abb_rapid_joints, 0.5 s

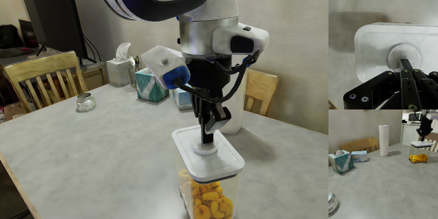R joints -9 25 -14 -103 6 128 5, 602 -242 186, 0 -1 -100, 54 84 0, 0. Camera 297 -440 440, 62 63 -47, 68 -73 -7
MoveAbsJ [-9.4,25.4,-13.7,-103.0,6.4,127.9,4.6], vmax, fine, tool0;
g_MoveTo 0.0;

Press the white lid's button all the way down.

MoveAbsJ [-9.3,25.9,-13.6,-104.3,6.9,129.3,4.9], vmax, fine, tool0;
